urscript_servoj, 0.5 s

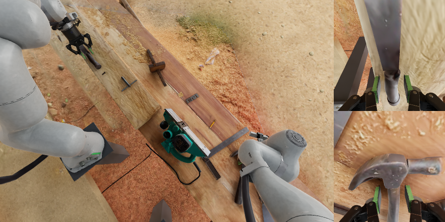R joints -9 35 14 -110 -20 129 -16, 557 -283 21, -22 -14 -97, 58 -81 -2, 46. L joints 39 28 23 -112 -24 115 -13, 289 740 87, -1 -38 -93, 100 -1 0, 46. Camera 262 -10 878, 19 22 -96, 76 -64 0
servoj([-0.1488, 0.6102, 0.2466, -1.9236, -0.3478, 2.2448, -0.2857]) # right
rq_move(120) # right
servoj([0.6894, 0.4962, 0.4021, -1.9493, -0.4106, 2.0077, -0.2209]) # left
rq_move(122) # left

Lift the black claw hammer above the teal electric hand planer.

servoj([-0.1417, 0.6071, 0.2351, -1.9396, -0.3519, 2.2640, -0.2627]) # right
servoj([0.6894, 0.4963, 0.4021, -1.9499, -0.4106, 2.0127, -0.2209]) # left
rq_move(120) # left
